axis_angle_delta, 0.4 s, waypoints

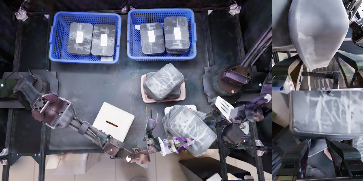R -199 -284 253, -23 51 -83, 66 70 25, 30. L -258 -206 250, 24 -97 0, 0 0 100, 59. Camera -208 -14 952, 20 -1 -98, -3 -100 1

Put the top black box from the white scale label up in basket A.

right position: -0.2 0.0 0.5; rotation: 0.64 0.72 -0.25 0.8; gripper: 3.0
left rotation: 0.91 0.42 0.06 0.1; gripper: 1.8
